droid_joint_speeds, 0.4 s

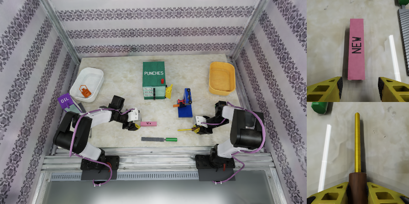R joints -9 89 33 -45 -42 -105, 180 -225 19, -2 67 -74, 100 3 -1, 18. L joints -21 88 35 -17 44 61, 214 104 39, -1 -73 -69, -100 0 1, 41. Camera -162 3 957, 49 1 -87, -1 -100 -2

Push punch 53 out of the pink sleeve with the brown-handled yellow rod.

[0.26, -0.46, -0.22, 0.38, -0.15, 0.78, 1.00, -0.18, 0.21, -0.04, 0.42, -0.08, -0.24, 0.55]
